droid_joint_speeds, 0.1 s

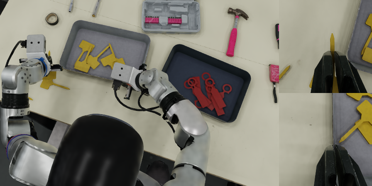R joints -69 -12 74 42 28 18 40, 305 85 37, 5 64 -77, 99 5 11, 3. L joints -19 38 22 -1 -56 77 25, 296 321 72, 56 20 -81, 34 -94 0, 5. Camera 15 -63 925, 29 9 -95, 30 -95 0

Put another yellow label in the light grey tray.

[0.00, 0.00, 0.00, 0.00, 0.00, 0.00, 0.00, 1.00, -0.39, 0.02, -0.35, 0.28, 0.08, -0.06, -0.07, 1.00]
